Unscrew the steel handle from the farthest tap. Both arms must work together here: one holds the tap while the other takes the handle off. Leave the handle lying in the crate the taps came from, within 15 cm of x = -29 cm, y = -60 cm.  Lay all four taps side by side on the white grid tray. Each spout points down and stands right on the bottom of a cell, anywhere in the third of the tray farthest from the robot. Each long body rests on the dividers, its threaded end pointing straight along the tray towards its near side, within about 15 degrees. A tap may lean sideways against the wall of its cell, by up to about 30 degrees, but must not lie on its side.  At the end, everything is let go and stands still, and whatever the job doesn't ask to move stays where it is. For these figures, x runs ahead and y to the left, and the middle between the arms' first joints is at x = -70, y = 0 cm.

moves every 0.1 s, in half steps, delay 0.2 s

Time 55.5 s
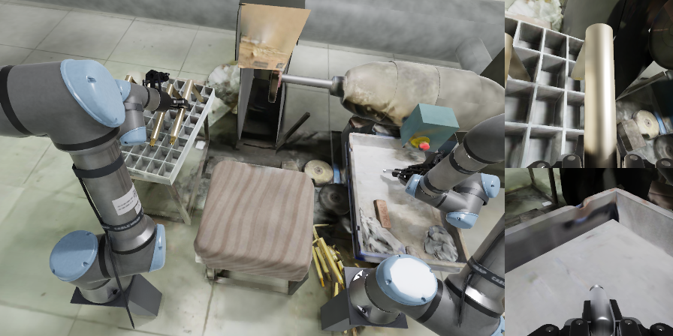C556 R651745408445562557572500569020 L440705456546570554589461475028

R500522500500500500525 L500550498
R500514500500500500525 L500542498
R500508500500500500525 L500528498498500498522
R500504500500500500525 L500518498498500498522
R500502500500500500518 L500510498498500498522
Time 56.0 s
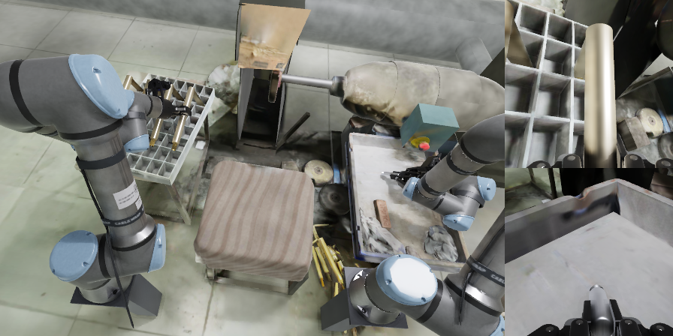C556 R651749408445562557572500569023 L440714456546570554589461475028

L500506498500500500522
R502492498 L496492494500500500521
R506486496 L491480488500498500507
R512466489 L479446471
R517448483 L466414456
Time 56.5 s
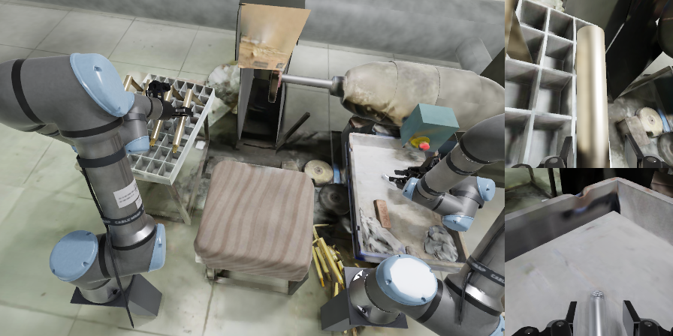C556 R651750408445562557572500569044 L440715456547570554588461475050

R525422473 L448382422500500500537
R532402464 L433360393500500500538
R540384456500500500540 L421354364500500500537
R544370452500500500540 L414354342500500500537
R544372450500500500540 L414362332500500500530
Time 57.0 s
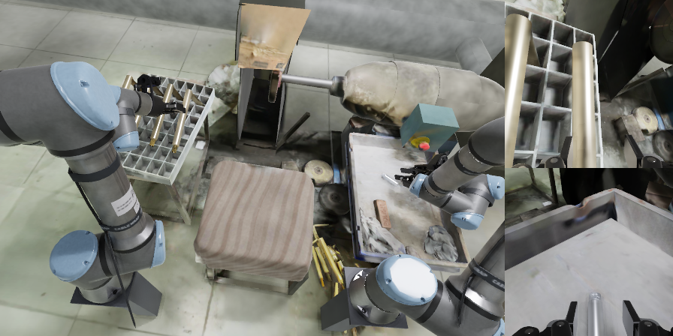C556 R655742406445562557572500569044 L434702448547570554588460475054

R542378452500500502540 L416368328500500500515
R536394456500500502529 L427386345
R530410463500500500514 L435402361
R525430473 L453426394
R517448479 L466446420
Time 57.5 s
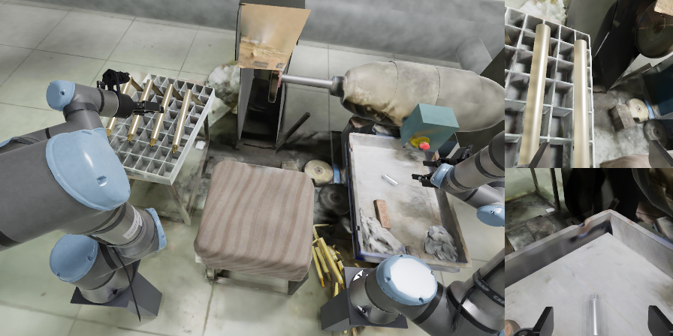C556 R661724399445561557572500569084 L421681425546570554588460475087

R511464487 L479466447
R508478494 L488480469
R504486496 L493488484
R502492498 L498494492
R500494498 L500498496
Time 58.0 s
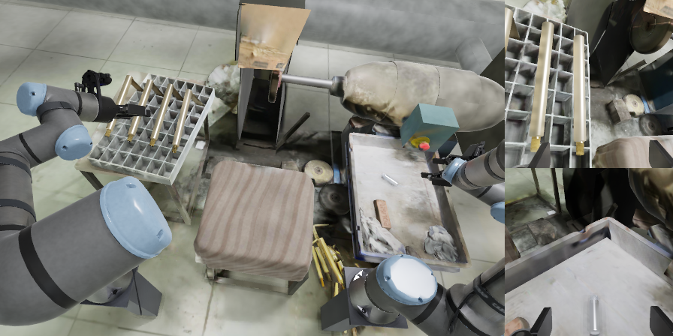C556 R663717396445561557572500569087 L416673413547570554588460475087

hold
hold
hold
hold
hold
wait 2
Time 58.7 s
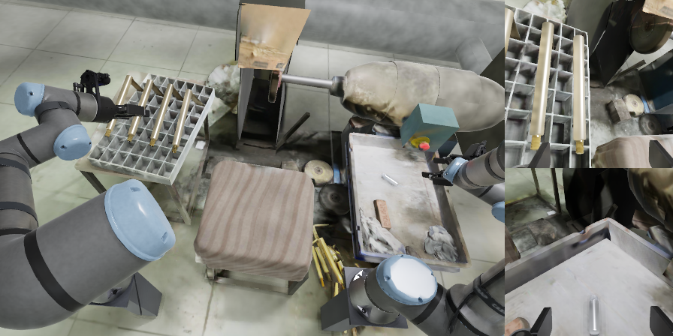C556 R664716396445561557572500569087 L415672412547570554588460475087

hold
hold
hold
hold
hold
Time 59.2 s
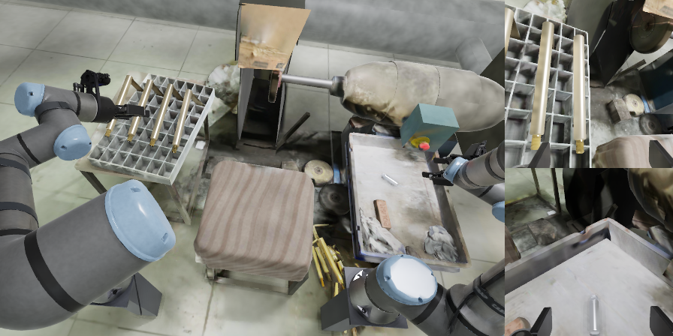C556 R664716396445562557572500569087 L415672412546570554588460475087

hold
hold
hold
hold
hold
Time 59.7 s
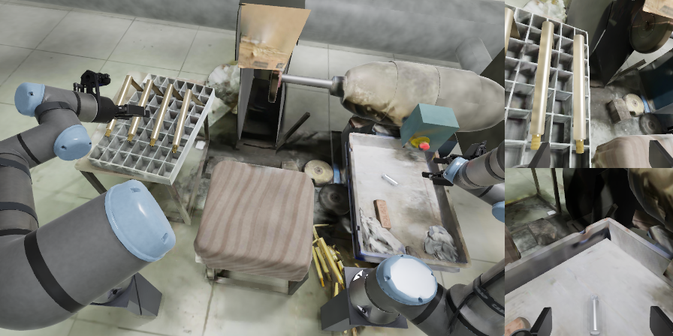C556 R664716396445562557572500569087 L415673412546570554588460475087

hold
hold
hold
hold
hold
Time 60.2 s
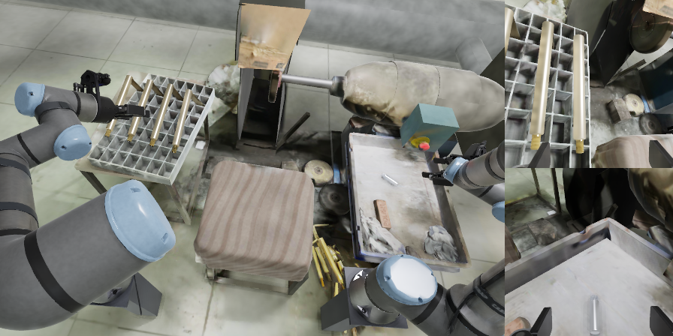C556 R664716396445562557572500569087 L415673412546570554588460475087

done
